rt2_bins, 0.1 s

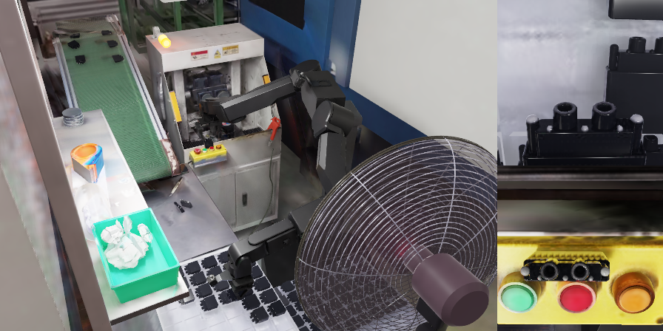R 449 -490 42, -1 1 -100, -95 -32 0, 87. L 398 603 69, 7 0 -100, 31 -95 2, 47. Camera 468 1565 1235, -9 -82 -56, -99 11 0

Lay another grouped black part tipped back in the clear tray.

0 128 128 121 128 128 126 32 129 133 123 128 127 126 161
